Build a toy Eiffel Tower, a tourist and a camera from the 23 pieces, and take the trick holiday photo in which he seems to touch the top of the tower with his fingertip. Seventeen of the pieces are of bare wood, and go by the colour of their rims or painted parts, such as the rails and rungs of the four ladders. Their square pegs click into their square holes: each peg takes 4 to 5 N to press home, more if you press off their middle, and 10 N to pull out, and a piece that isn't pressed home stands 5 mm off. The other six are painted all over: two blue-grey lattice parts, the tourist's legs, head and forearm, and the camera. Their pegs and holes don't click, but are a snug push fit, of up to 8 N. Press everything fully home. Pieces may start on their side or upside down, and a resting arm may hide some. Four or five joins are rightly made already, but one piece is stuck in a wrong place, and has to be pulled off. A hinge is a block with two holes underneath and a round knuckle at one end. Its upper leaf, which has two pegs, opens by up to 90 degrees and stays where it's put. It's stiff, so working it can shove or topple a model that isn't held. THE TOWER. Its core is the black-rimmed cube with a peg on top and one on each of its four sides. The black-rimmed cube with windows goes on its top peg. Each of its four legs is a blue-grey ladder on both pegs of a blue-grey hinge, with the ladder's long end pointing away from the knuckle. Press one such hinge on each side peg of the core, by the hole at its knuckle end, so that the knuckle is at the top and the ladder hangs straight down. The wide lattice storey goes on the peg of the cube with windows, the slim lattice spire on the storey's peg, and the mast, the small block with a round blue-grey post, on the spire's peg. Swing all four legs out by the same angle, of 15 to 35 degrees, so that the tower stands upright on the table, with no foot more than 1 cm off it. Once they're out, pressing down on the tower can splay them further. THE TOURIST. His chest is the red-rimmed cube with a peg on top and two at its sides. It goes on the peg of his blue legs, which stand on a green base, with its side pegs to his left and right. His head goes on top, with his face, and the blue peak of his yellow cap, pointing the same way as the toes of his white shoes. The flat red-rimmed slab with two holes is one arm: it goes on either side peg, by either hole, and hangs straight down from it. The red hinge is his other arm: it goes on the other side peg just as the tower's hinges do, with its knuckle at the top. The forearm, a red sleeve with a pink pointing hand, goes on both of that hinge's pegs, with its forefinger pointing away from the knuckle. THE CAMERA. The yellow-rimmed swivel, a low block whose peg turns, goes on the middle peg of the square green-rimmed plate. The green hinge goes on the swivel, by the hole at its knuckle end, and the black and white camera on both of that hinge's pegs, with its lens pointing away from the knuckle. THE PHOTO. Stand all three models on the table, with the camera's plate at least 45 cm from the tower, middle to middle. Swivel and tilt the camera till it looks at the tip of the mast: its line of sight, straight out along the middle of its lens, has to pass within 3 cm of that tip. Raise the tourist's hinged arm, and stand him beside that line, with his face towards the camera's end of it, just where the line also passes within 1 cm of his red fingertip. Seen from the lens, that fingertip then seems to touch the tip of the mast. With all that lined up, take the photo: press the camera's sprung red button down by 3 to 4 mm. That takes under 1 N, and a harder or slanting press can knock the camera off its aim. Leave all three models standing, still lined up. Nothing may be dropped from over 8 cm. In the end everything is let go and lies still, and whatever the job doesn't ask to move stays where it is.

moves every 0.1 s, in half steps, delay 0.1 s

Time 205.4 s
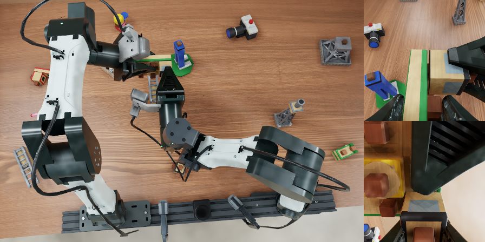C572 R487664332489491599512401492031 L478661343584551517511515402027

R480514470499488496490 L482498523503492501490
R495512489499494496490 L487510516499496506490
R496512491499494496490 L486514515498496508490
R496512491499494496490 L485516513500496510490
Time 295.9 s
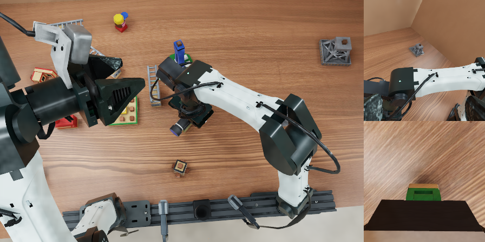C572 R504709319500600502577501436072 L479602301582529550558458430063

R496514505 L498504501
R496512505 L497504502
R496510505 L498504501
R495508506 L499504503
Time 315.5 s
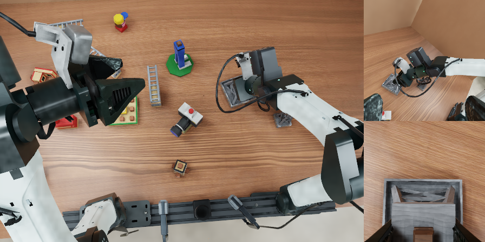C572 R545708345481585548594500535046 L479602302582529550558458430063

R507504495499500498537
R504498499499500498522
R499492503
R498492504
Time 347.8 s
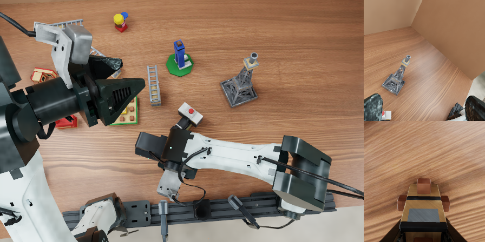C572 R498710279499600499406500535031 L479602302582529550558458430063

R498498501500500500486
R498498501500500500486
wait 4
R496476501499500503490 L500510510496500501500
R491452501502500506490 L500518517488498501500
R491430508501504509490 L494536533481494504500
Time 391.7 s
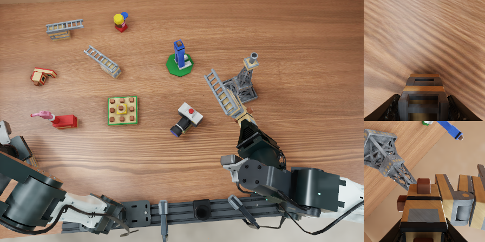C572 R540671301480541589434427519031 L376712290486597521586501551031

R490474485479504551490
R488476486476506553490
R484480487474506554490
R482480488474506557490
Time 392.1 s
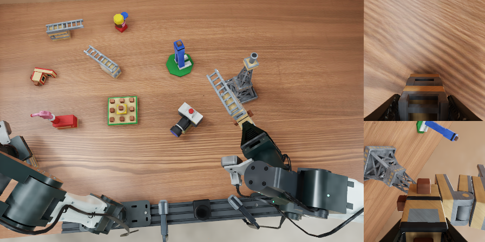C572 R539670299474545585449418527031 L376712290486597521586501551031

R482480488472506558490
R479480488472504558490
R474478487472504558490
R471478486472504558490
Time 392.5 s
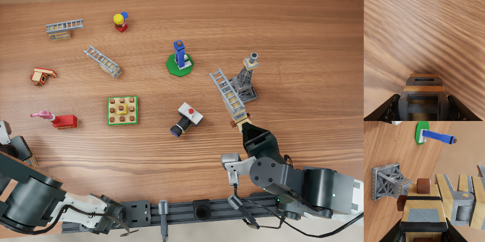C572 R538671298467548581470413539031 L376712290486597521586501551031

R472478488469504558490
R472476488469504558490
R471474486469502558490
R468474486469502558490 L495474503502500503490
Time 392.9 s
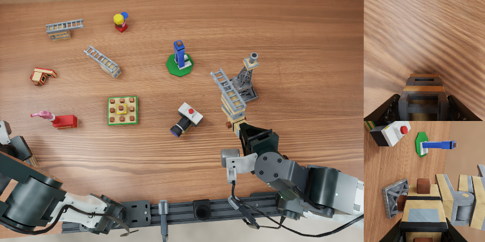C572 R535671297458550576495415553031 L376712290486597521586501551031

R468474486469502558490 L489446505502500506490
R468476486467500557490 L496420508503506508490
R468480486467500557490 L490396514506512515490
R467484484466498553490 L509402513508524519490
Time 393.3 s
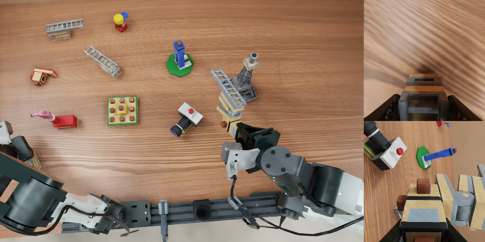C572 R532669297449548571517425563031 L380706290491597522587496550031

R466490482466498550490 L534422510507536517490
R473494482473496538490 L535450508505534514490
R474498484472496537490 L546460503502538513490
R473498485470496540490 L555460498500544514490
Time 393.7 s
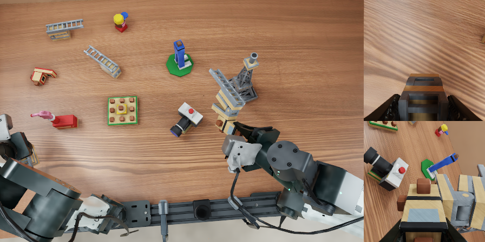C572 R529668296443547568530435570031 L385700291492596527592497539031

R468498486466498546490 L565450499501550519490
R466498482463496545490 L564444502503554522490
R464498483461496546490 L564448502503554522490
R464500483460494547490 L566452500504556519490
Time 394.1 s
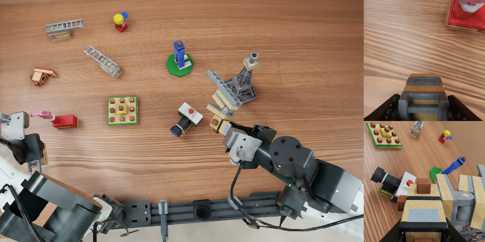C572 R525668296436543563544453577031 L397694292494595530599502516031

R461502483459494546490 L568454499504556519490
R460504481456492542490 L568452499504556519490
R460504481456492542490 L569452501505556521490
R461504483456492542490 L566454500506554520490
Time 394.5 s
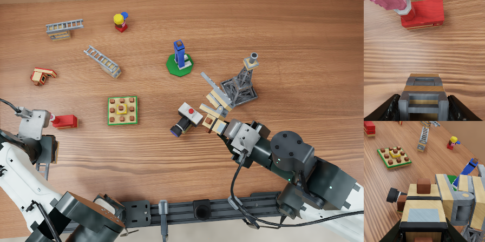C572 R521668296428539557552477582031 L410687292498594534599506489031

R461504483455490541490 L564450502506554520490
R460504484455490541490 L564446504509554520490
R460502484455488541490 L562444506510554522490
R461502483454486539490 L562440506513554523490
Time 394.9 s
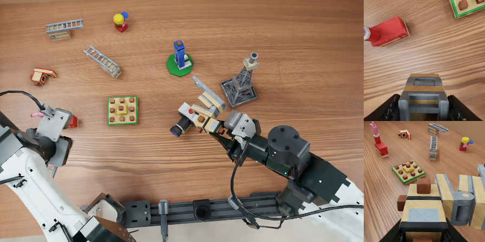C572 R516669297421533551555503584031 L422682292503593537593511464031

R461502483453486537490 L562438506513552523490
R460502481453484537490 L562436508515552521490
R460504481452484536490 L562436508515552521490
R461506483451484534490 L562438506515550519490
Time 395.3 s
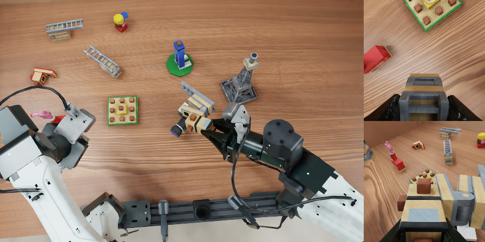C572 R510669298414527543550529582031 L435676292509592539579517441031

R460506484451482534490 L564438504515550519490
R460506484450482533490 L563438503517550517490
R460510484447480529490 L562440501517548517490
R460506484447480529490 L559442501518546519490
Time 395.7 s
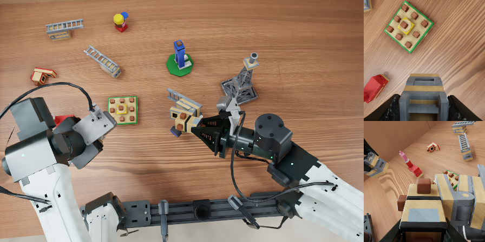C572 R503671299408520533538556573031 L448668293518590540557524421031

R458508485447478529490 L559442501517544517490
R458512488448478526490 L556442500517542517490
R458516488445476523490 L554444501514542517490
R458516488446474520490 L554448501514540517490
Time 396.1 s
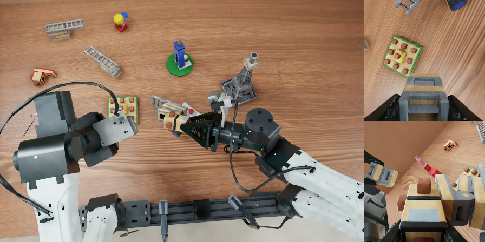C572 R495673301404513523525576561031 L461662293526588539533530411031

R456514489448474519490 L556448503516540516490
R452510490449472518490 L554450504517538515490
R452500494458474517490 L549450505517534515490
R456490499467476516490 L541452506518530512490
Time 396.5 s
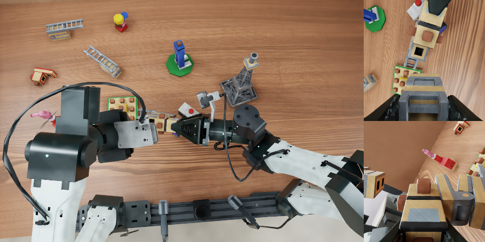C572 R490678302402510515516589544031 L472657293533587536511535407031

R464482498477480513490 L525458507517522510490
R475480495485484510490 L510482510514512510490
R481478494491486508490 L501496512514506510490
R484476494496488508490 L495506513513504508490
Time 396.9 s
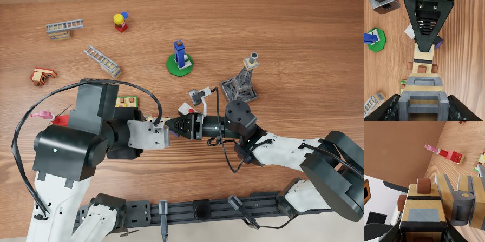C572 R487679303401508510511593534031 L477655294536586536502538407031

R484476494500488507490 L490516510507502510490
R485476493500488507490 L490514507507502510490
R485476493502488506490 L490506507507502510490
R487474492502488506490 L490508507507502510490
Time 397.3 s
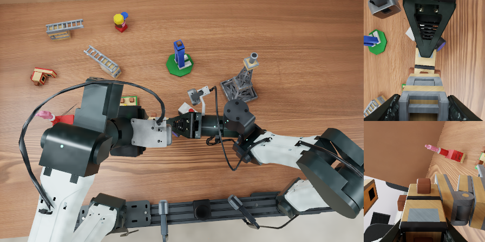C572 R486680303401508510511594532031 L478658295536586535501537407031

R488474494505488507490 L490508510508500509490
R490476492505488507490 L488512508508500509490
R490478492503490505490 L489506505508500509490
R490476492503490505490 L488498504508500509490
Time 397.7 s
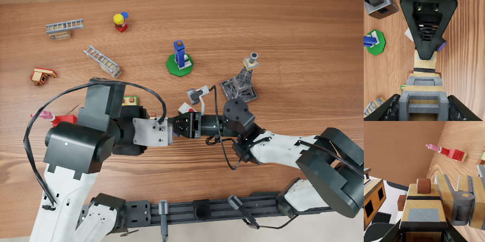C572 R486679303401508509510594532031 L478661296536587535501537407031

R490476492505490507490 L488492504508500509490
R488476494505490507490 L487492502508500509490
R491476494505490507490 L487492502508500509490
R491476494503490505490 L488492504508500509490
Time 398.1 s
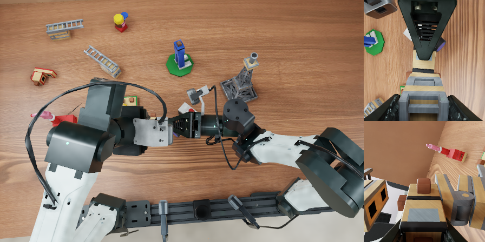C572 R486679303401508509510594532031 L478661296536587535501537407031

R490476492503490505490 L487492502508500509490
R490474492505490507490 L488492504508500509490
R490474492505490507490 L488492504508500509490
R490474492505490507490 L487492502508500509490
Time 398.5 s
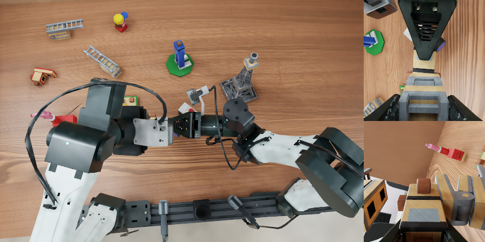C572 R486680303401508509510594532031 L478661296536587535501537407031

R490474492505490507490 L488492504508500509490
R490474492505490507490 L488492504508500509490
R490474492505490507490 L488492504508500509490
R490474492505490507490 L491498504503500505490
R491480494503492505490 L493502505499502503490
R494488495502494503490 L496504505
R497494495 L496502505
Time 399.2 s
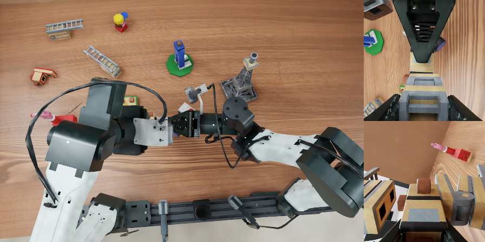C572 R485677303400505506507594533031 L478661296536587533500535406031

R498498497 L493500505501504502490
L492502506501506502490
L493502507501508504490
L492502506501508504490
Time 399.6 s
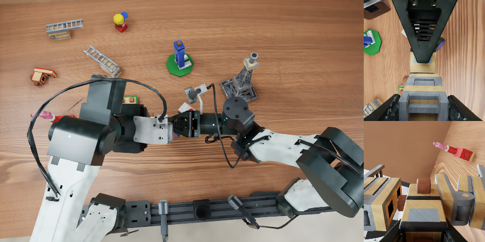C572 R485677303400505505507594534031 L478662297536588532499534406031

L492500506503508505490
L492496503504506502490
L494494502
L496494501
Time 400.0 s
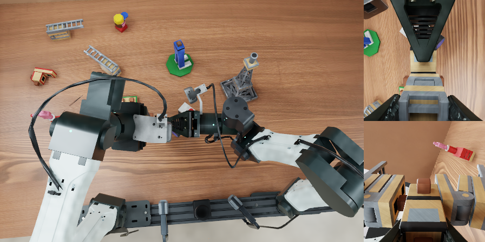C572 R485677303400505505506594534031 L477663298536588531496534406031

L496494501
L496494501
L496494501
L496494501
L496494501
L496494501
L497494499
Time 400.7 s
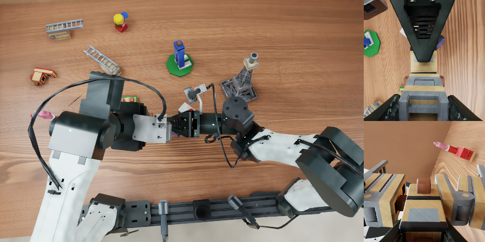C572 R484676302400505505506594534031 L477663298536588530495534406031

L497494499
L497492499
L498492501
L498492501
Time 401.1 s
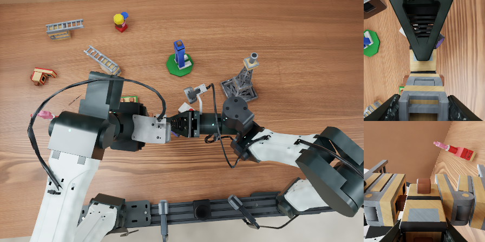C572 R484677302400505505506594534031 L477663298535589530495534406031

L500492500
L501498502501500502490
L503502501498498501490
L503504501
L501504502498496504490
L499504503498496504490
L501506504497494507490
L499504506497492507490
R500496500 L497504507499492506490
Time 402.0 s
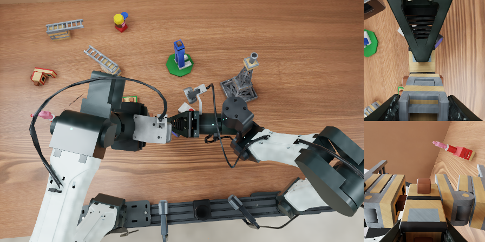C572 R484677302400506505507594533031 L477664298534589529495533406031

R500494500 L497504507499492506490
R500494500 L497504507500492507490
R500492500 L497504507498492508490
R500492500 L497504509498492508490
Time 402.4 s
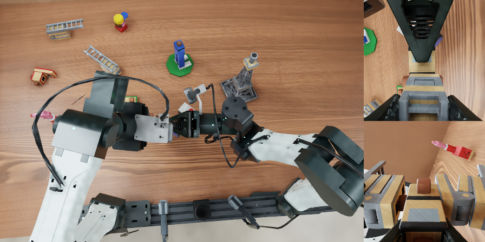C572 R484677302400506505507594533031 L477664298533590529495532405031

R500492500 L496504508499492506490
R500492500 L496500508501492504490
R502490499 L496502508501494504490
R502490499 L496502508501494504490
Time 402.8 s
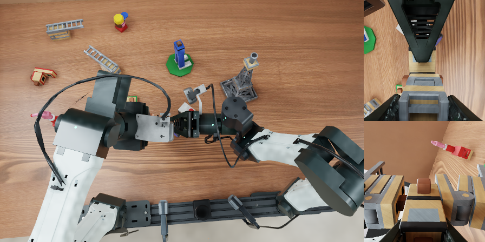C572 R484678303400506505507594532031 L477665298532590529496532405031

R502490499 L496502508501494504490
R502490499 L496502508499494506490
R502490499 L496502508499494506490
R502490499 L496500508501496504490
R502490499 L496500505502496506490
R502492499 L496500505501496504490
R501492497 L495502506501496504490
R501492497 L495502506501496504490
R502492499 L496502505501496504490
R502492499 L497494499504498502490
R502492499 L498486494506500498490
R502492499 L495482493510498498490
R502494499 L494480495512498496490
L494482495512498496490
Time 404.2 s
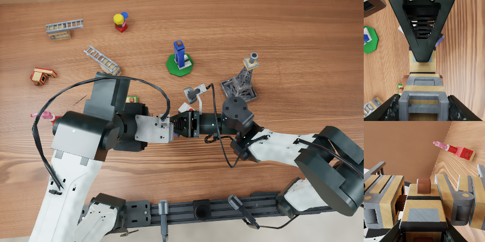C572 R484677302400505504506594534031 L477663297533589532497535406031

L493484497509496496490
L497496502
L499506506500498500490
L499512506
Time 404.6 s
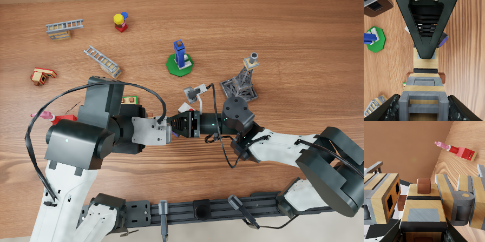C572 R484676302400504504506594534031 L477661297534587535499538408031

L499514506494500502490
L499516506494498502490
L499512506
L499506503
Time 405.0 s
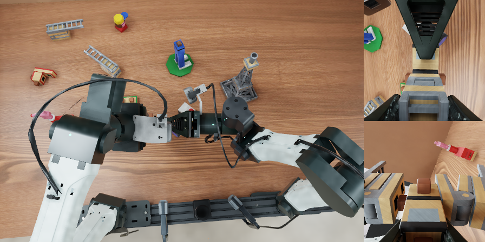C572 R484676302400505504506594534031 L477663298533589533498535406031

L498504501
L498504501
L498504501
L498504501
L498504501
L498504501
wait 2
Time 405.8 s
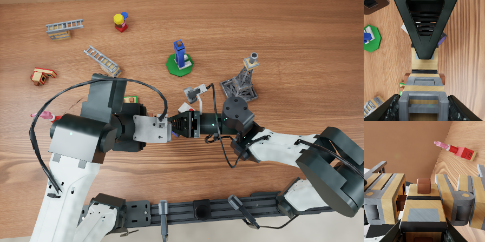C572 R484676302400505504506594534031 L477663298533589532498535406031

hold
R498492497501498502490 L499512503498500504490
R498486494503496505490 L499520503495500506490
R496478491506494505490 L498528504492498510490
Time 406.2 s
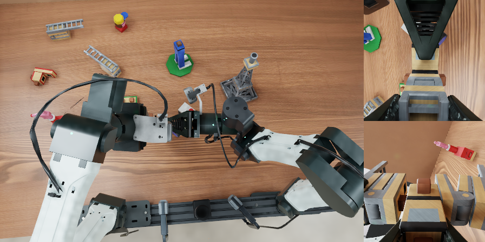C572 R484676302400505504506594534031 L477664299533589532498534406031

R495472489507492507490 L493532505494496512490
R494464485510490510490 L492534503492494513490
R494454480514488513490 L490532502492494513490
R492448478515486514490 L487530499492494513490
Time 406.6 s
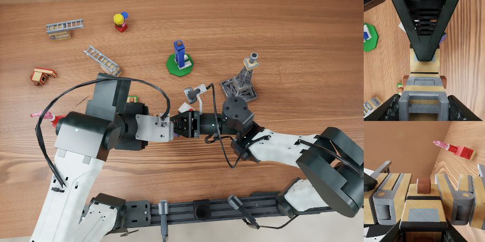C572 R484677302400505504507594533031 L477666299531590532498534406031

R492440474516484516490 L486534497490496514490
R492440474516484516490 L486534497489496512490
R492440474517484517490 L486532497489496512490
R495452482514488513490 L489524498492496510490
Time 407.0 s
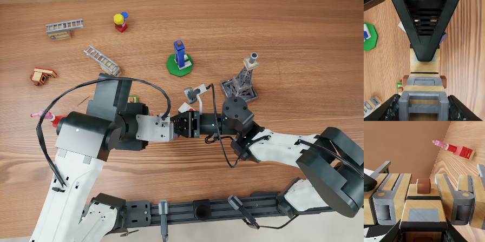C572 R484677302400506504507594533031 L477666299531590531498534406031

R496462488510492510490 L492516498494498509490
R497468492508494509490 L492512498497498507490
R498474497507496507490 L493508500496498505490
R499478498507498507490 L494504499498498504490
R498482501506498505490 L497502499
R501488504503500505490 L497498499499500503490
R502494506502502503490 L498496501501500502490
R502498506501502502490 L500492500
R502498506 L500494500
R501498504 L500494500
R499498503 L500494500
R499498503 L501494502
R501496504 L500494500
R501498504 L500494500
R499498503 L501494502
L501494502
R499498503 L500494500
R499498503 L500494500
R499498503 L500494500
L500496500
L500496500
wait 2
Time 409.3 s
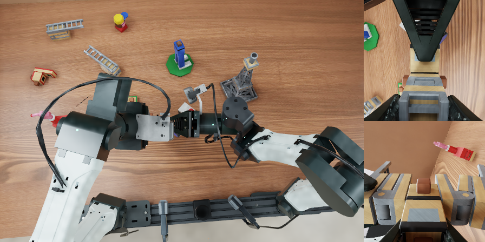C572 R484677302400505505506594534031 L477666299531590532498534406031

L502498499499498506490
L502500499501496512490
L502500499500492517490
L500500500500490522490
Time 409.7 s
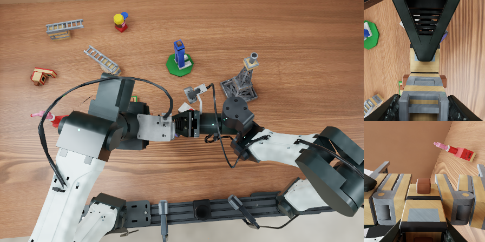C572 R484676303400505505506594534031 L477666299527591533498535406031

L500500500499490523490
L500500500499490523490
L502500499499490523490
L502500499500488522490
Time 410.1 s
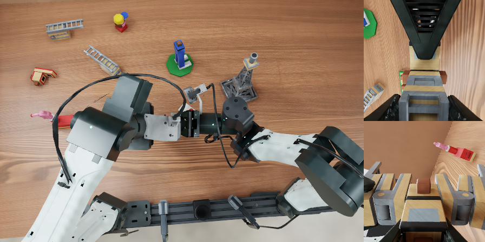C572 R484676303400505505506594534031 L478666299514593533497534406031

L502500499500490522490
L502500499500490522490
L500500500500492514490
L500500500500494510490
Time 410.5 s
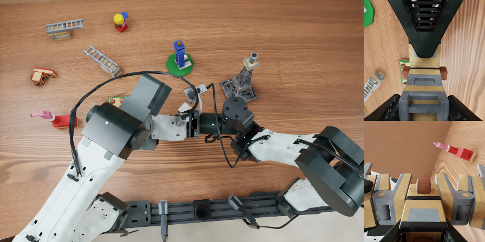C572 R484677303400505505506594533031 L478666299502594534498534406031

L499500498501496504490
hold
hold
hold
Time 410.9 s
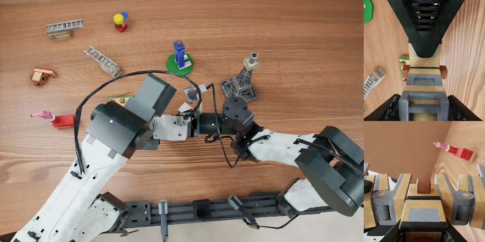C572 R484677303400505505506594533031 L478666299500594534498534406031

L501500497499498503538
L502500499499498503538
L501498502501498502522
L498496504
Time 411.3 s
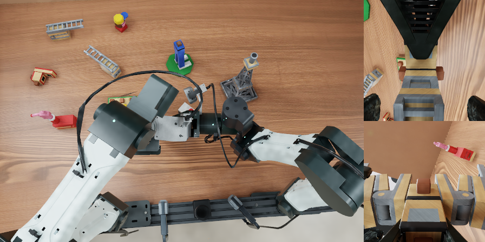C572 R484677303400505505506594534031 L478667299499595532498532405067

L498494504
L498494504
L497484502504500499500
L496476501
L497456495
